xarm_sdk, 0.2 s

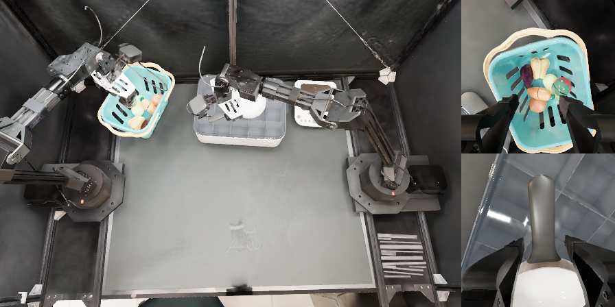R 234 22 108, 0 2 -100, 90 43 1, 53. L 238 343 201, 1 -1 -100, 61 79 0, 61. Camera -271 22 1069, 35 -1 -94, -3 -100 0
right.set_servo_cartesian([233.7, 21.5, 108.0, 179.4, -0.7, 115.5])
right.set_gripper_position(639)
left.set_servo_cartesian([238.1, 342.7, 200.7, -179.9, 1.0, 142.3])
left.set_gripper_position(725)

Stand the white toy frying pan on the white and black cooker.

right.set_servo_cartesian([232.2, 19.7, 104.0, 179.8, -0.3, 115.6])
right.set_gripper_position(577)
left.set_gripper_position(727)
